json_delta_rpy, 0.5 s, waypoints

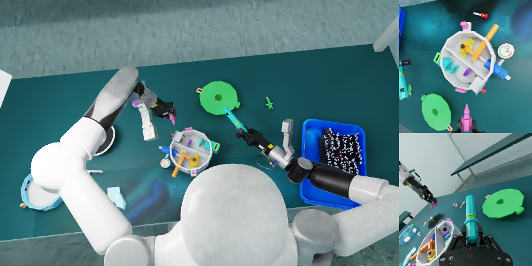R 423 -146 169, 74 67 -12, 51 -66 -55, 22. L 500 134 202, -3 -42 -91, -10 90 -41, 19. Camera 8 51 1260, 36 -2 -93, -9 -100 -1

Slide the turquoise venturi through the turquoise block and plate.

{"right": {"position": {"x": 1.9, "y": 56.6, "z": 26.3}, "rotation": {"roll": 10.5, "pitch": 2.2, "yaw": -4.8}, "grip": 0.00}, "left": {"position": {"x": 46.7, "y": -48.3, "z": 30.3}, "rotation": {"roll": -5.6, "pitch": -2.3, "yaw": 3.4}, "grip": 0.00}}
